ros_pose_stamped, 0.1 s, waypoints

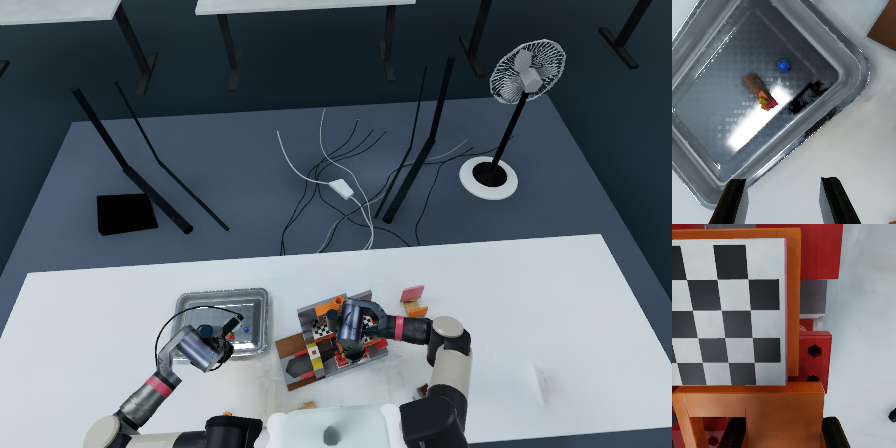R 318 -74 113, 1 -2 -100, -97 -26 0, 41. L 346 344 169, 35 0 -94, -66 -71 -25, 45. Camera -96 -14 1426, 57 -3 -82, -8 -100 -2
right_pose: {position: {x: 0.3180, y: -0.0738, z: 0.1128}, orientation: {x: 0.794, y: -0.608, z: 0.009, w: 0.005}}
right_gripper: {position: 0.0412}
left_pose: {position: {x: 0.3459, y: 0.3442, z: 0.1687}, orientation: {x: -0.910, y: 0.375, z: -0.163, w: 0.069}}
left_gripper: {position: 0.0455}

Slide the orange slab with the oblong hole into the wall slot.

right_pose: {position: {x: 0.3184, y: -0.0742, z: 0.1053}, orientation: {x: 0.794, y: -0.608, z: 0.007, w: 0.005}}
right_gripper: {position: 0.0004}
left_pose: {position: {x: 0.3457, y: 0.3450, z: 0.1691}, orientation: {x: -0.910, y: 0.376, z: -0.162, w: 0.068}}
left_gripper: {position: 0.0461}
